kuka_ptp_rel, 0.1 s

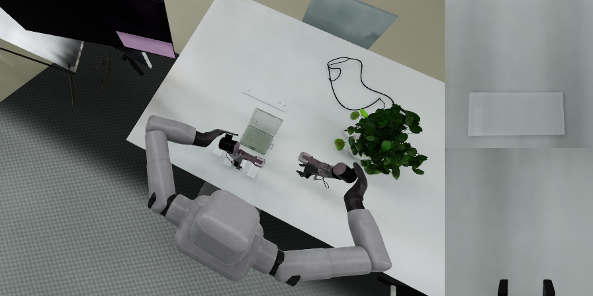R joints 91 59 -115 -84 40 8 57, 429 -239 98, 0 47 -88, 100 0 0, 32. L joints -80 39 110 -106 -52 44 -22, 334 46 34, 1 -34 -94, -100 -2 0, 45. Camera 86 38 1271, 21 11 -97, 45 -89 0

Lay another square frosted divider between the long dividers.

R: GRIP(32.4)
L: PTP_REL {A1 0.56, A2 -0.28, A3 0.28, A4 0.99, A5 0.31, A6 -0.73, A7 0.09}
L: GRIP(40.8)
